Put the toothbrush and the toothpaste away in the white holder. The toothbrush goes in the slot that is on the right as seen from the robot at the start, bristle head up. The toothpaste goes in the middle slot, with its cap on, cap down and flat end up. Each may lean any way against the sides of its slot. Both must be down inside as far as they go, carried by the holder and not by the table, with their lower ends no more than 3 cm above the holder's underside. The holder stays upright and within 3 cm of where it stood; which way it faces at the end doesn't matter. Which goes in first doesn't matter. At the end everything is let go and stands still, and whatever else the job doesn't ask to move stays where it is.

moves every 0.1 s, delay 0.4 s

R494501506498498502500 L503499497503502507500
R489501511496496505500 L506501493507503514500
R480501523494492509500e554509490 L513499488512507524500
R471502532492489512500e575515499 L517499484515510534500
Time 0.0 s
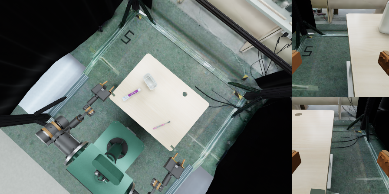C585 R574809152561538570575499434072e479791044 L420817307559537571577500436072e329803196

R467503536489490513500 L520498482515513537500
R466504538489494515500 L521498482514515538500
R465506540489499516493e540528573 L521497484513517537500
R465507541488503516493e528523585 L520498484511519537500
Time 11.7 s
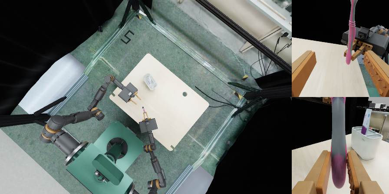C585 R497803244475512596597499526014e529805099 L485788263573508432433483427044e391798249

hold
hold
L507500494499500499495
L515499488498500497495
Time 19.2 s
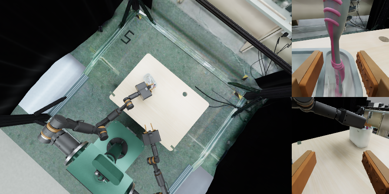C585 R504803220474513596597499526043e536803074 L518817304583531546550496414032e407795212

L490497494
L480495489
L468492485500500500511
L459487482500500500511
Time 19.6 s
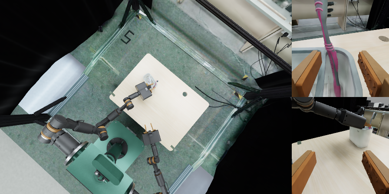C585 R504803220474513596597499526043e536803074 L518817304583531546550496413034e407795211

L451482483500500500514
L447478486500500500511
L458483491500500500508
L472489494500500500505
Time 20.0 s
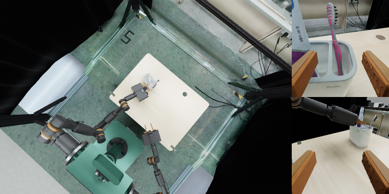C585 R504803220474513596597499526043e536803074 L508813299583531546550495414043e401798205

L487494497
L497499500
hold
hold
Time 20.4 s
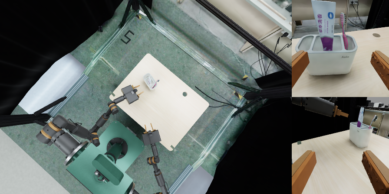C585 R504803220474513596597499526043e536803074 L489805295583531547550495414059e389802197

hold
hold
hold
hold
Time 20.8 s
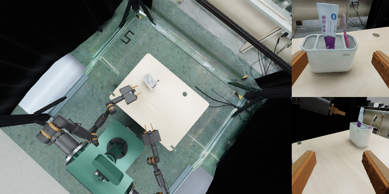C585 R504803220474513596597499526043e536803074 L486804294583531547550495414060e388802197

hold
hold
hold
hold
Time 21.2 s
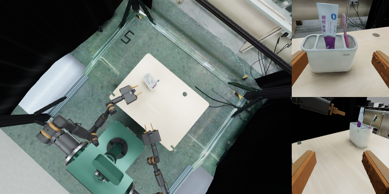C585 R504803220474513596597499526043e536803074 L486804294583531547550495414060e388802197

hold
hold
hold
hold
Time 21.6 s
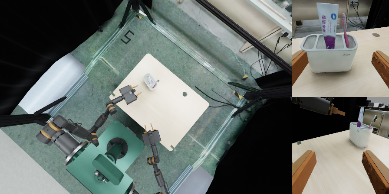C585 R504803220474513596597499526043e536803074 L486804294583531547550495414060e388802197

done
